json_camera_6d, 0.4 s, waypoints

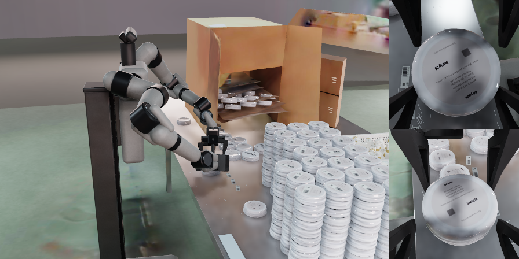R 74 144 1773, 2 14 99, 100 2 -2, 89. L 80 124 1834, -1 95 -31, -100 0 2, 83. Camera 876, 0 -94 -34
{"right": {"position": [0.074, 0.144, 1.773], "rotation": [0.019, -0.991, 0.135, 1.000, 0.016, -0.022], "gripper": 0.089}, "left": {"position": [0.080, 0.124, 1.834], "rotation": [-0.022, -0.306, -0.952, -1.000, 0.001, 0.023], "gripper": 0.083}}

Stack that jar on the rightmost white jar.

{"right": {"position": [0.078, 0.144, 1.787], "rotation": [0.018, -0.990, 0.141, 1.000, 0.014, -0.028], "gripper": 0.090}, "left": {"position": [0.080, 0.124, 1.834], "rotation": [-0.024, -0.306, -0.952, -1.000, 0.003, 0.024], "gripper": 0.041}}
